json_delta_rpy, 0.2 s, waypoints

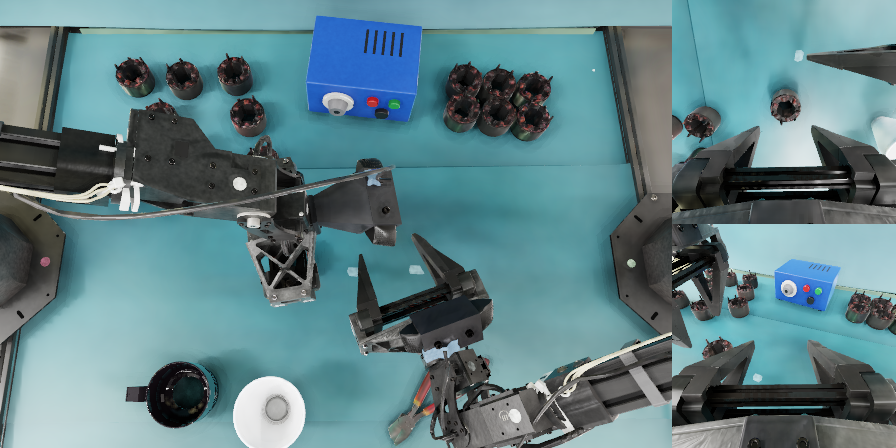R 2 -63 91, 91 33 -24, 34 -94 1, 64. L 9 54 90, 1 -6 -100, -99 -16 0, 63. Camera -129 3 677, 28 0 -96, 0 -100 0

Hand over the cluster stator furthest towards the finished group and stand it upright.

{"right": {"position": {"x": 0.0, "y": -0.1, "z": 0.7}, "rotation": {"roll": 0.4, "pitch": 0.4, "yaw": 0.2}}, "left": {"position": {"x": -1.5, "y": -4.3, "z": -12.5}, "rotation": {"roll": 2.4, "pitch": 0.3, "yaw": 0.5}, "grip": 1.00}}
